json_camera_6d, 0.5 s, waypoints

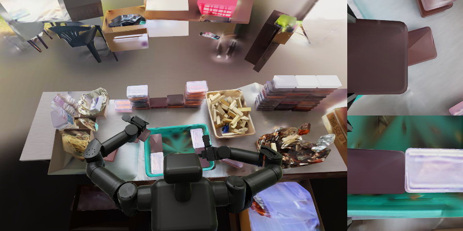R 230 296 1320, -2 28 96, 99 -12 6, 107. L -260 123 1341, -16 37 92, 51 -77 39, 90. Camera 1436, -1 -46 -89
{"right": {"position": [0.230, 0.296, 1.320], "rotation": [-0.131, -0.953, 0.274, 0.991, -0.120, 0.057], "gripper": 0.107}, "left": {"position": [-0.260, 0.123, 1.341], "rotation": [-0.849, -0.525, 0.067, 0.505, -0.767, 0.395], "gripper": 0.090}}

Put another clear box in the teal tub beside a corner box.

{"right": {"position": [0.356, 0.259, 1.231], "rotation": [-0.575, -0.796, 0.192, 0.812, -0.525, 0.254], "gripper": 0.107}, "left": {"position": [-0.121, 0.103, 1.241], "rotation": [-0.480, -0.849, 0.221, 0.873, -0.437, 0.216], "gripper": 0.074}}
